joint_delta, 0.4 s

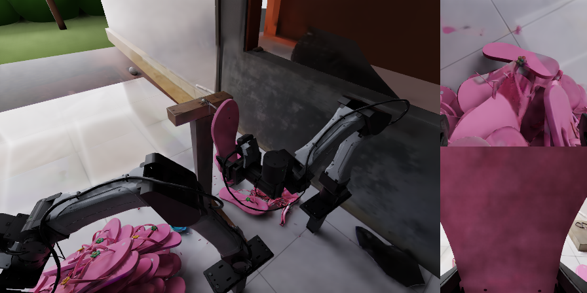R joints 84 88 47 38 77 -1, 201 118 459, 99 12 -2, 12 -99 8, 69. L joints 66 115 97 -35 0 0, 218 692 345, 24 55 -80, 91 -41 0, 98. Camera -203 414 906, 64 -42 -64, -55 -83 0

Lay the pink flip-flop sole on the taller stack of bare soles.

R530476498458531516481
